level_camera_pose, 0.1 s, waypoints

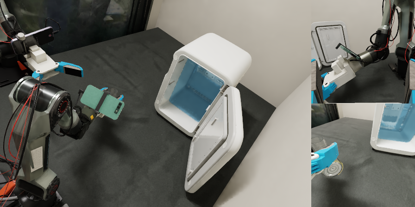R -12 675 679, 33 34 88, 94 0 -35, 63. L -190 557 567, 75 -2 -66, -66 11 -74, 157. Camera 786, 19 69 70, 96 -27 0
R497669420533534588594500465063 L452639392575498434434511426157

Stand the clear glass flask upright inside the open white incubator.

R497667421533533589594501465062 L453639392575498434434511426157
